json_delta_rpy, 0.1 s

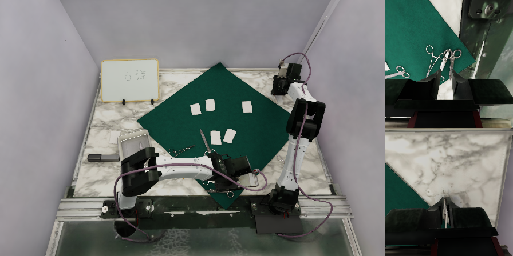R 595 -416 18, 67 4 -74, 2 -100 -4, 11. L 82 -91 53, 3 -36 -93, -100 0 -3, 31. Camera -154 41 950, 49 -1 -87, -2 -100 0

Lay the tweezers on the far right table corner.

{"right": {"position": {"x": -0.2, "y": -0.9, "z": -3.8}, "grip": 0.00}, "left": {"position": {"x": -0.4, "y": 0.8, "z": -1.1}, "rotation": {"roll": 0.1, "pitch": 0.1, "yaw": 0.2}}}
